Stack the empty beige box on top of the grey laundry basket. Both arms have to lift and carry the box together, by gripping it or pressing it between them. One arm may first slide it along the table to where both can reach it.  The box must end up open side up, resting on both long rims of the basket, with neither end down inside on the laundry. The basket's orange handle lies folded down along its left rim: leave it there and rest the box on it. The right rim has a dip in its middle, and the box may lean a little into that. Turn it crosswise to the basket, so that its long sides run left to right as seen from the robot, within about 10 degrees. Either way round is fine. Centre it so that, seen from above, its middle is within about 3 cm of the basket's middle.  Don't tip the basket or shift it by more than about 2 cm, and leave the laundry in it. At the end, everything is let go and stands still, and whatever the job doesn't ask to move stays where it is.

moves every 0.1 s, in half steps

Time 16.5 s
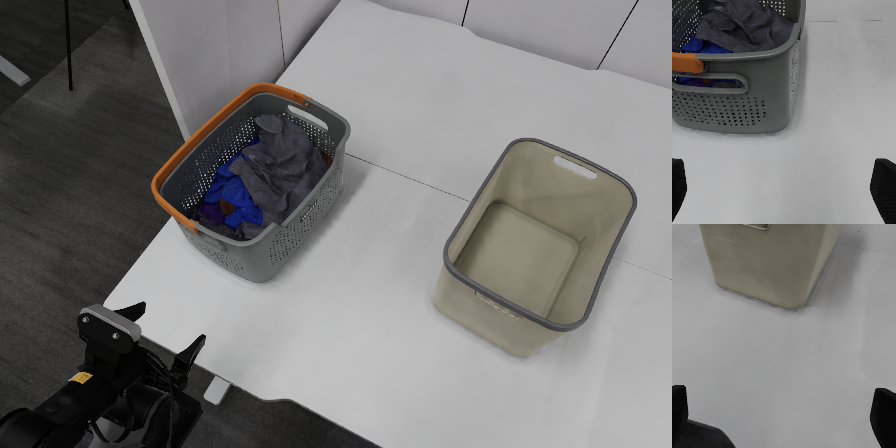C558 R570676249519558579598497479100 L443670311539552576588503453100

R513478507496504505460
R525456514491508509460
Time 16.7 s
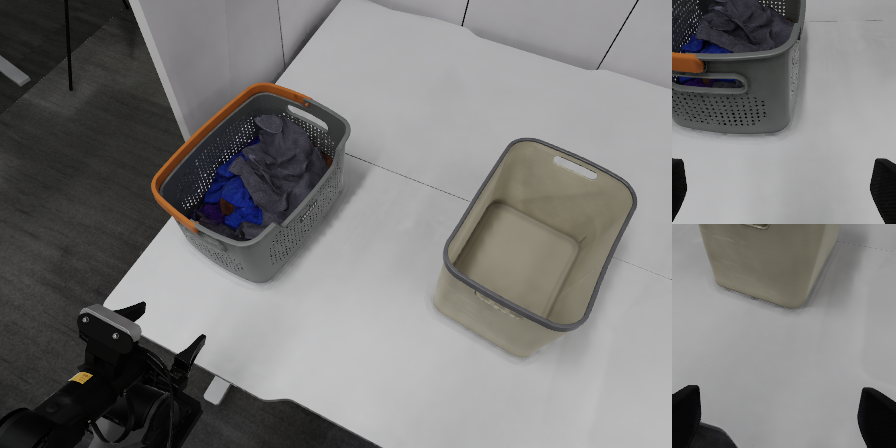C558 R570675250518560578598499478076 L443670311539552576588503453100

R543428534487516514464
R555410552484522513484
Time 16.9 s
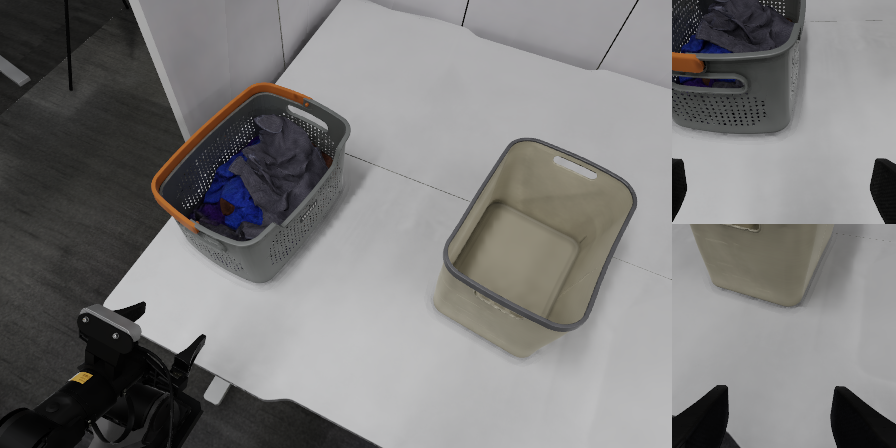C558 R573670252518564574597502475053 L443670311539552576588503453100

R559408577485524510494
R557412595487522509500
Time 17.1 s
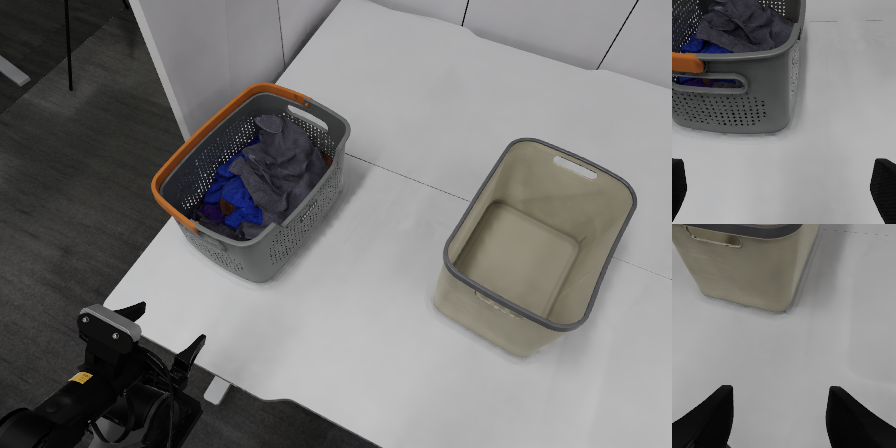C558 R578663257520569570595504469050 L443670311539552576588503453100

R546432596489518506500
R536446590492516502500
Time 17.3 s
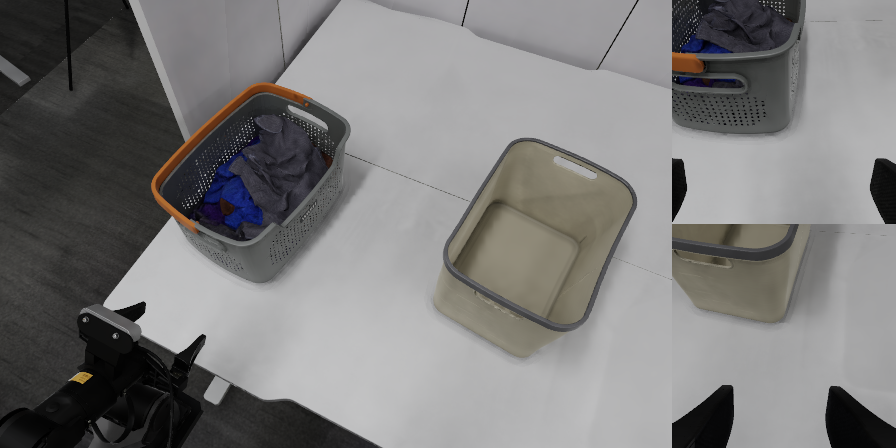C558 R581658265521572566594505465050 L443670311539552576588503453100

R530456586496516500500
R524468558499514498500
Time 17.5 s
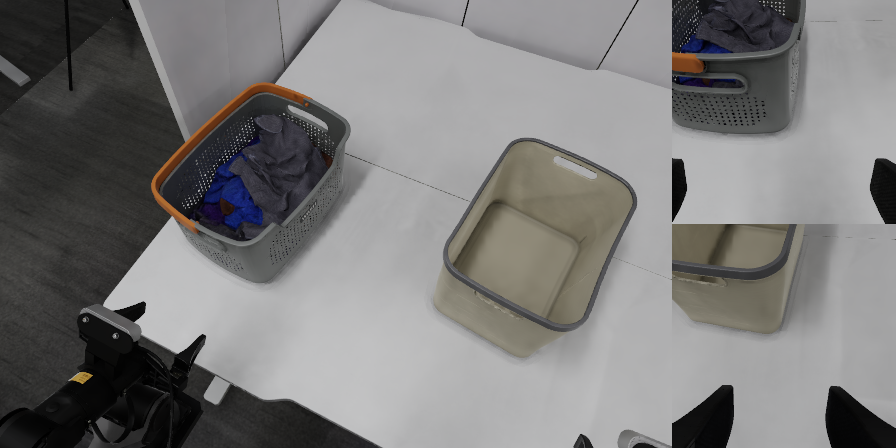C558 R583655271523574563592505461050 L443670311539552576588503453100

R517476561499510498500
R510476571498510496500
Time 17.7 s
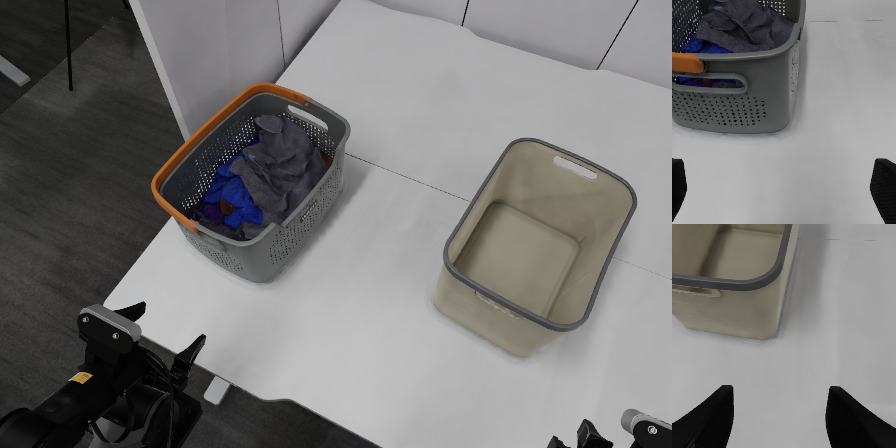C558 R584654275525575562591504458050 L443670311539552576588503453100

R510474587496510497500
R509478565499508498500
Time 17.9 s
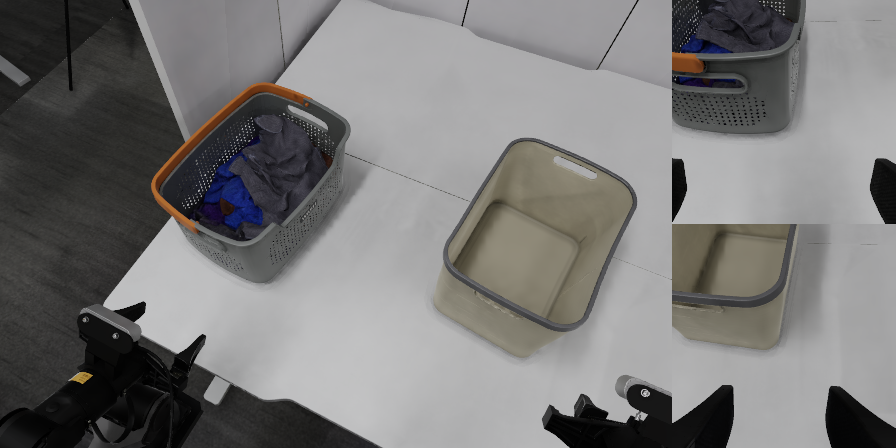C558 R584653282526576560590503456050 L443670311539552576588503453100

R505484565501508497500
R501488574500506496500
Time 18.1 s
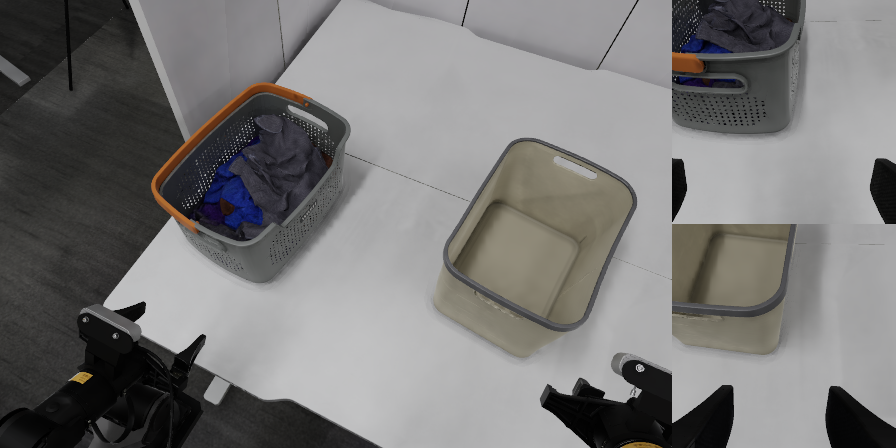C558 R585652286528577558589502455050 L443670311539552576588503453100

R499484589502508495500
R501486567503506496500
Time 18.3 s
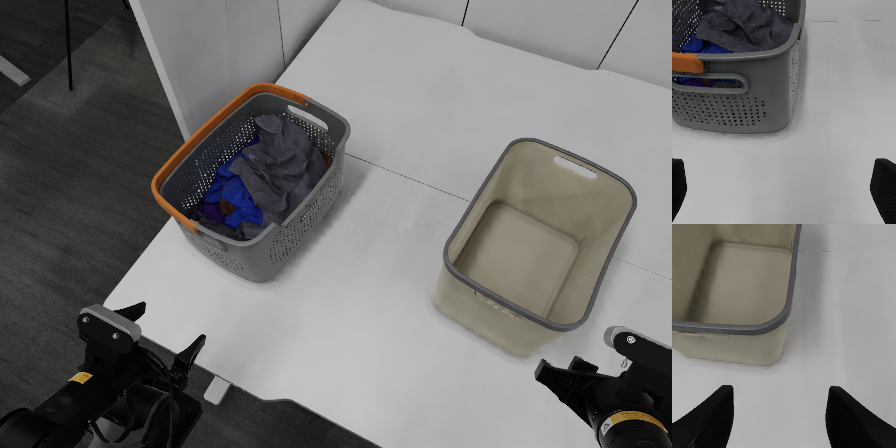C558 R584652293529577557588501453050 L443670311539552576588503453100

R497492567503506496500
R492494574503506496500
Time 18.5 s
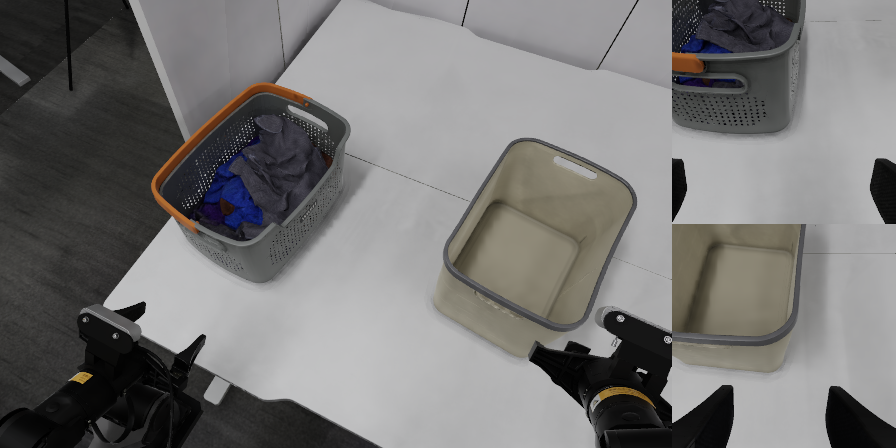C558 R584652297530577556587500452050 L443670311539552576588503453100

R488494588504506495500
R492496565504504495500
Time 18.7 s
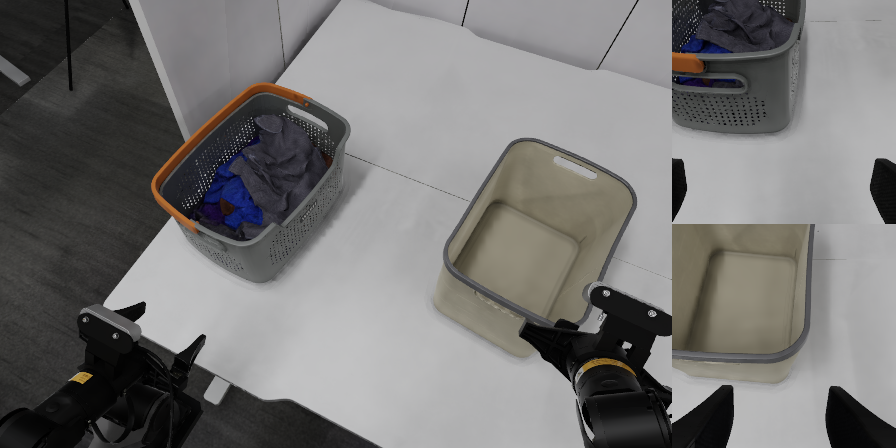C558 R583653304532577555587500450050 L443670311539552576588503453100

R487500566504504495500
R484502572503504494500
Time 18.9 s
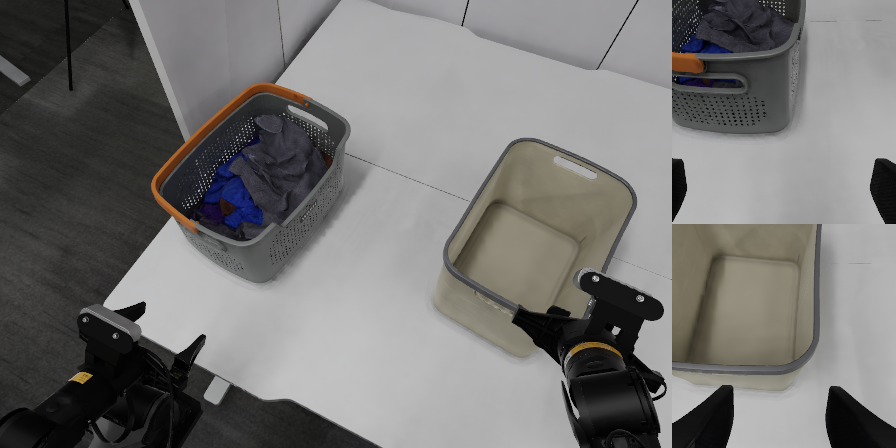C558 R582653308533577555586499449050 L443670311539552576588503453100

R478504586503506494500
R485502562504504495500
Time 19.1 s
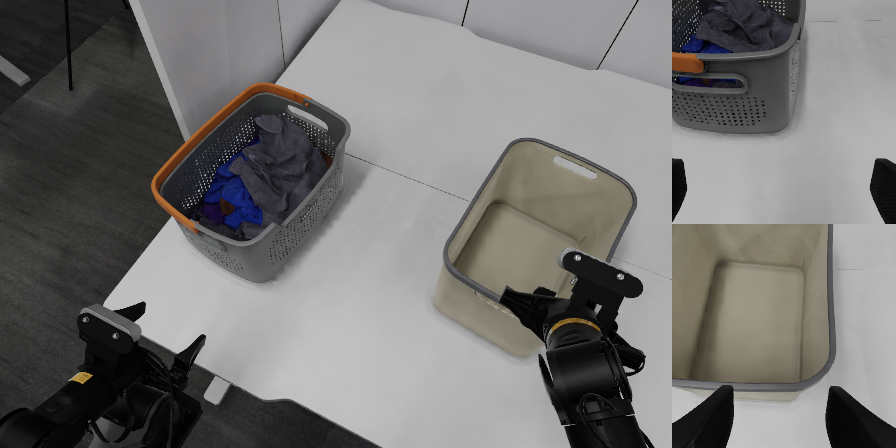C558 R580655314535577554586498448050 L443670311539552576588503453100

R483506561504504495500
R476510567506502494500
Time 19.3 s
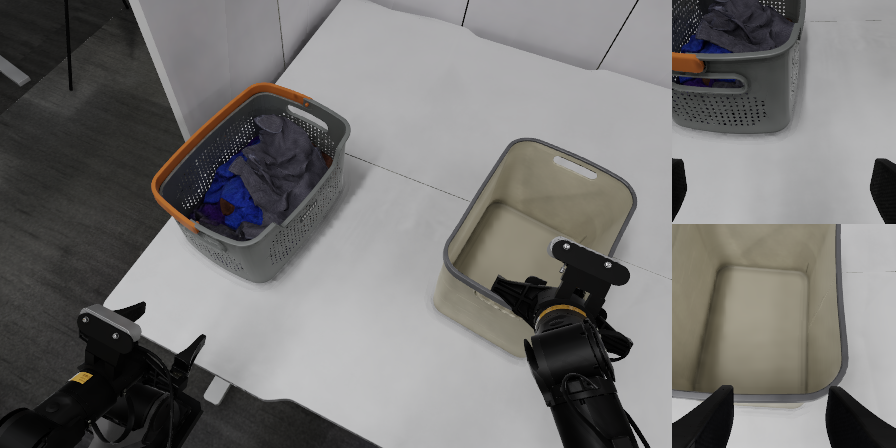C558 R579655317535576554585498448050 L443670311539552576588503453100

R468514580505502493500
R477510560506502494500
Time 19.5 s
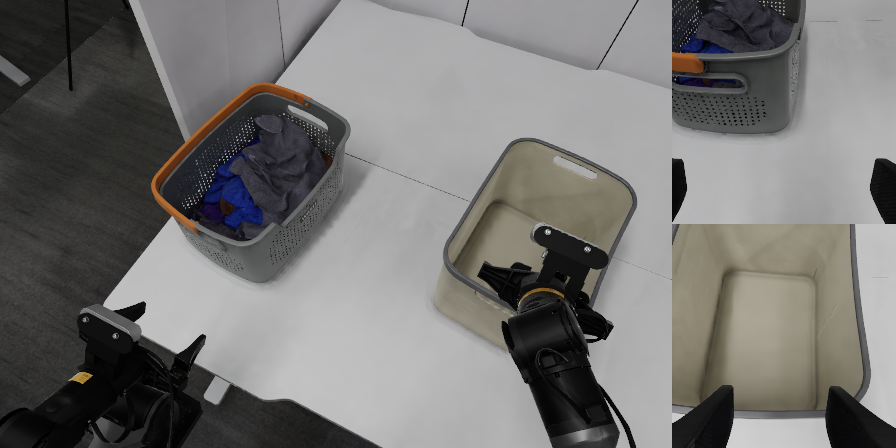C558 R576658324537576554585496447050 L443670311539552576588503453100

R476510558506502494500
R472514562506502494500
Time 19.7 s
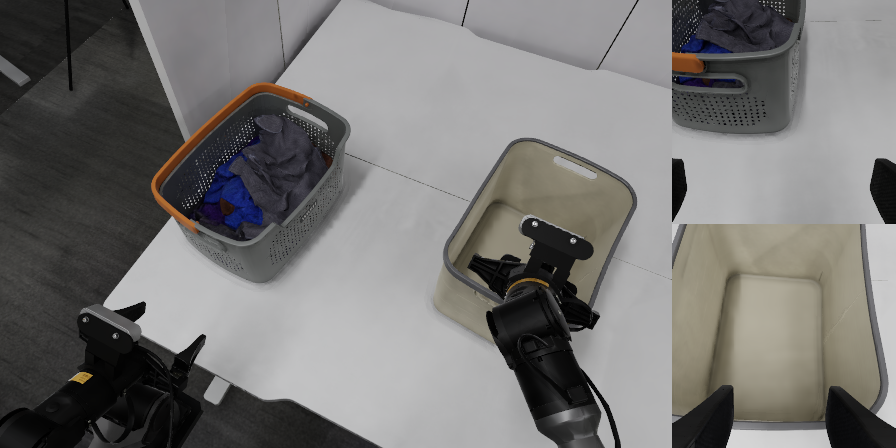C558 R574659328538575554584496446050 L443670311539552576588503453100

R462518574508502494500
R472514553506502494500
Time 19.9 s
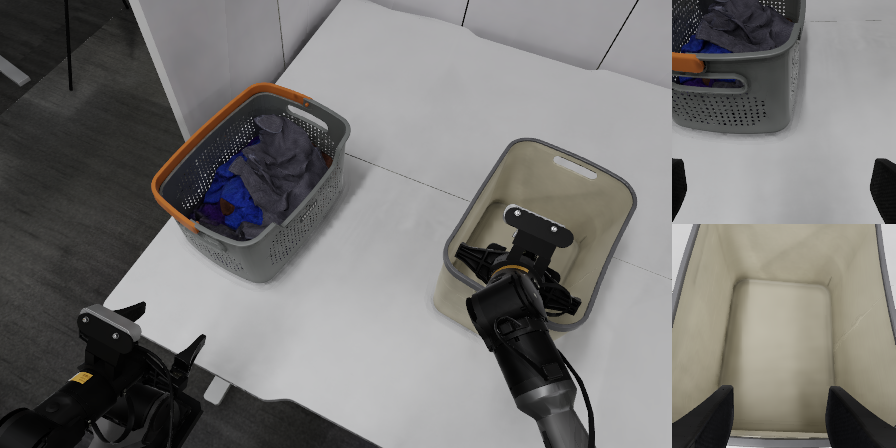C558 R571662334539574555584495446050 L443670311539552576588503453100

R469516553506500494500
R465520557507500496500
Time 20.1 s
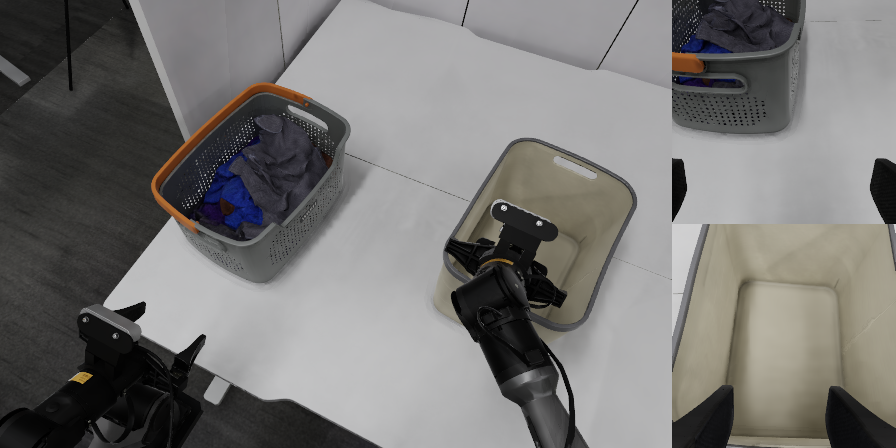C558 R568664337540573555584495446050 L443670311539552576588503453100

R456526566509500495500
R467518549507500496500
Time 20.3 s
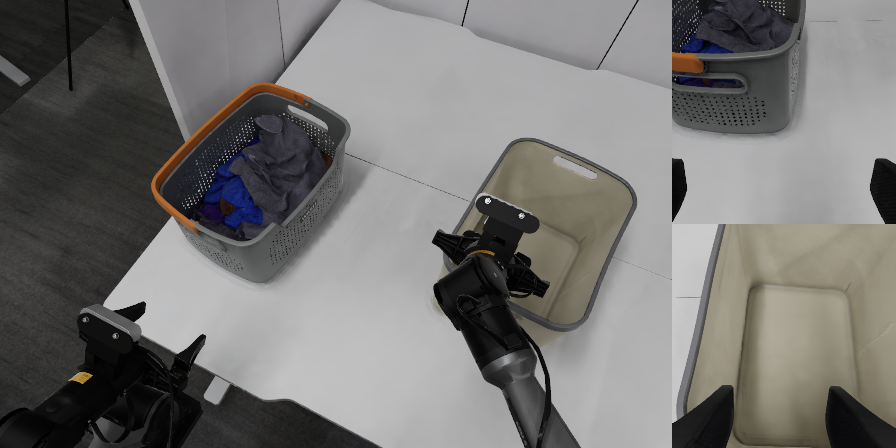C558 R565667342541572556584495446050 L443670311539552576588503453100

R467520545506500494500
R469518544508500494500
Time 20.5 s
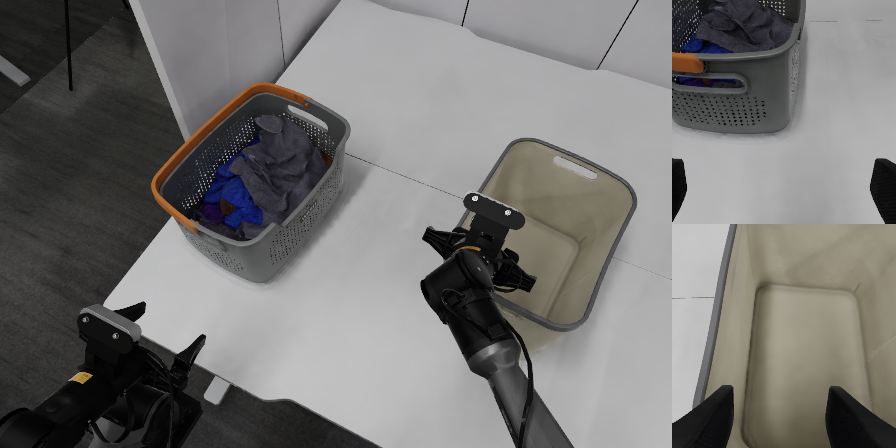C558 R562669345541572556584494446050 L443670311539552576588503453100

R465520545509500495500
R469520539507500496500
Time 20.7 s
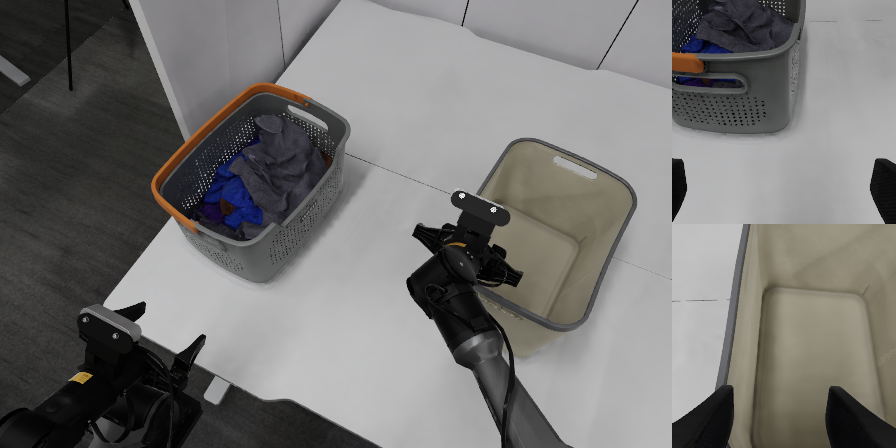C558 R559672348542571557584494445050 L443670311539552576588503453100

R477510530505500497500
R482506525505500497500
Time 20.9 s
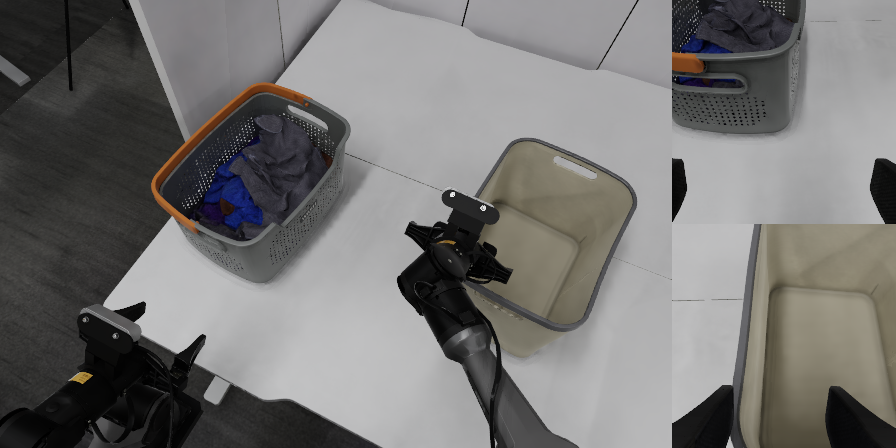C558 R557674350542570557584494445050 L443670311539552576588503453100

R484504522507500496500
R487504518505500497500
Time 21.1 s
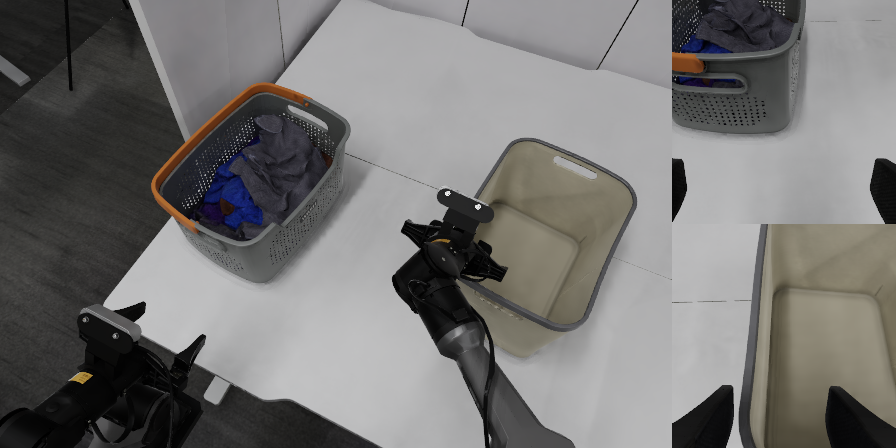C558 R556675351543570558583494445050 L443670311539552576588503453100

R487504518505500497500
R487500518
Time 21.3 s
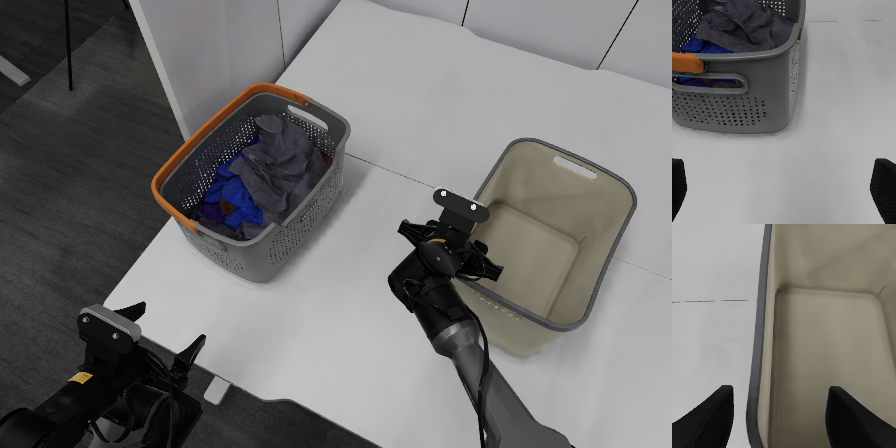C558 R555676352543569558583494445050 L443670311539552576588503453100

R488500515505498497500
R488500515505498497500
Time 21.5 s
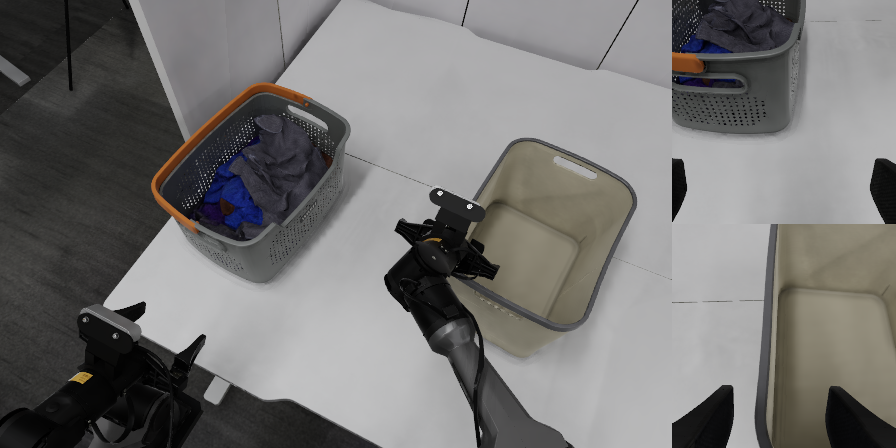C558 R554676353543569558583494445050 L443670311539552576588503453100

R490500515505500497500
R493498513
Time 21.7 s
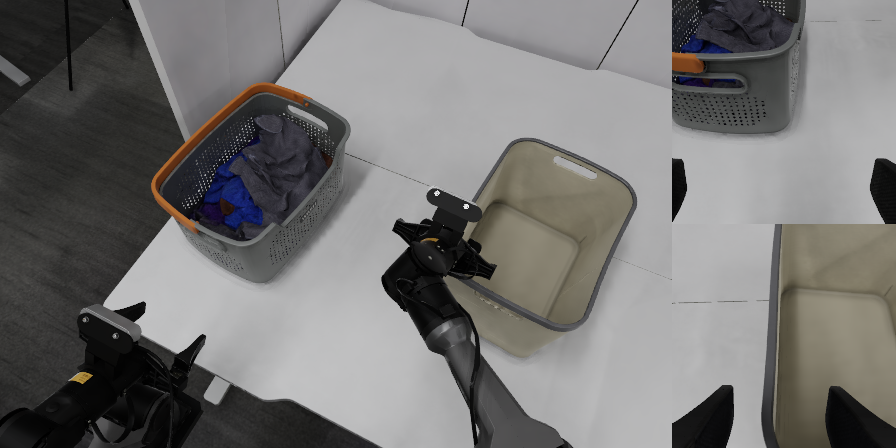C558 R553677354543569559583494445050 L443670311539552576588503453100

R496494509
R501492506
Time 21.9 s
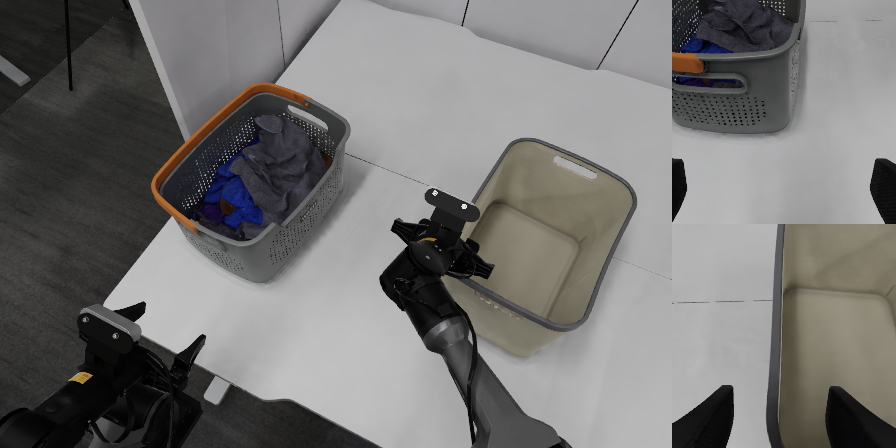C558 R553677354543569559583494445050 L443670311539552576588503453100

R501490506
R502492504
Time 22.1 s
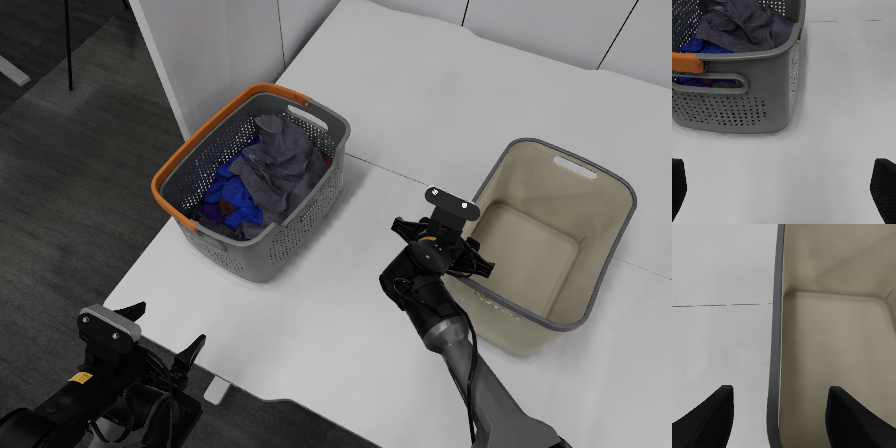C558 R553677354543568559583495445050 L443670311539552576588503453100

R499496503
hold
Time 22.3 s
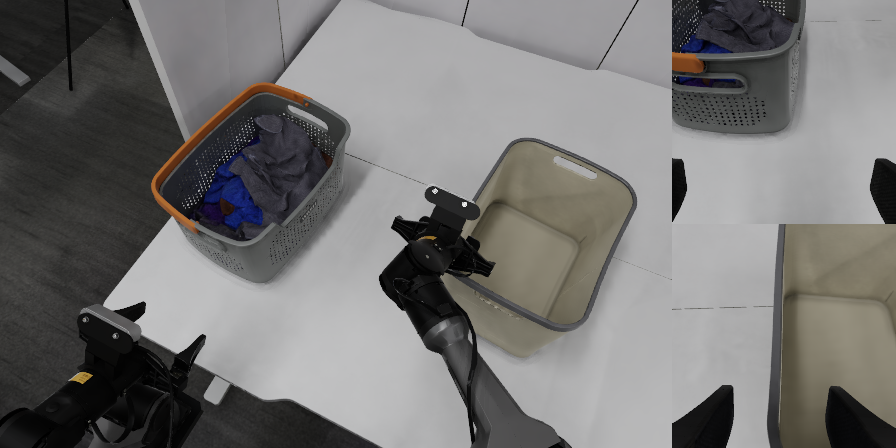C558 R553676355544567560583495445050 L443670311539552576588503453100

hold
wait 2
R507514512
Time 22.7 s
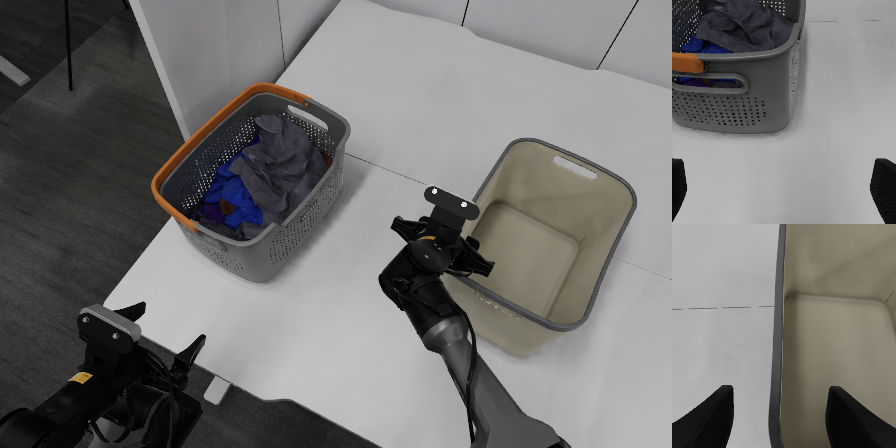C558 R553676355544567560583495445050 L443670311539552576588503453100

R512526523
R519542535500498500480
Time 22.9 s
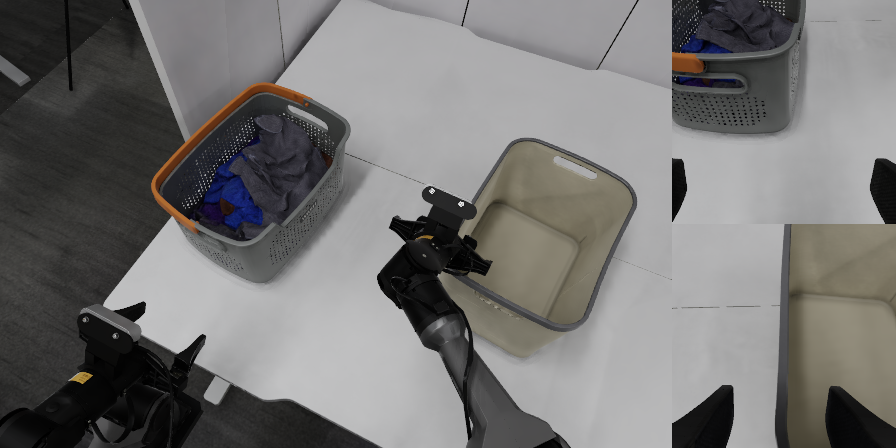C558 R553679357543567560584494446045 L443670311539552576588503453100

R526548541500500500480
R528542540500500500490
